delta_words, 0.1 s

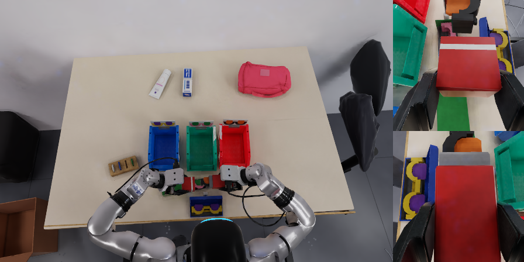R 87 925 213, -70 71 -3, -3 2 100, 46. L -37 920 203, 78 63 3, 6 -2 -100, 45. Camera 1035, 0 91 41, 100 0 0

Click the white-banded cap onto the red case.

R left 3 up 3 tipaway 0 close 46 L right 8 up 8 away 5 tipaway 1 cw 1 close 45
